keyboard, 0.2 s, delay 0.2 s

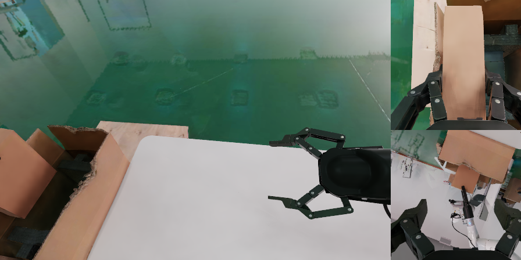R 99 346 186, -88 38 30, -17 34 -92, 94. L -604 394 287, 0 84 55, 97 12 -18, 51. Camera 700, -8 76 65, 99 11 0

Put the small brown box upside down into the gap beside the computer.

L> a2 f21 w2 x41
